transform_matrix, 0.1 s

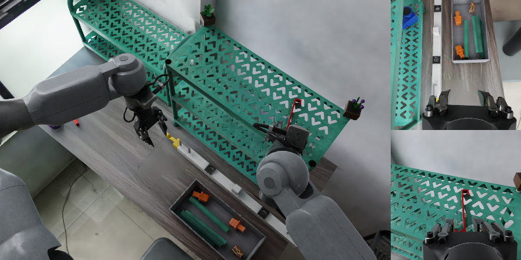R 643 28 462, 71 23 -67, 31 -95 -1, 37. L 447 335 291, -2 -32 -95, -100 9 0, 54. Camera 155 -40 1320, 34 27 -90, 62 -79 0
right matrix: 0.639 0.306 0.706 0.643 0.200 -0.952 0.231 0.028 0.743 -0.007 -0.669 0.462; gripper: 0.037
left matrix: -0.088 -0.996 -0.025 0.447 -0.945 0.091 -0.315 0.335 0.316 -0.004 -0.949 0.291; gripper: 0.054

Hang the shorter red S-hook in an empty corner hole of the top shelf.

right matrix: 0.638 0.302 0.708 0.652 0.207 -0.953 0.220 0.028 0.741 0.007 -0.671 0.456; gripper: 0.036
left gripper: 0.055
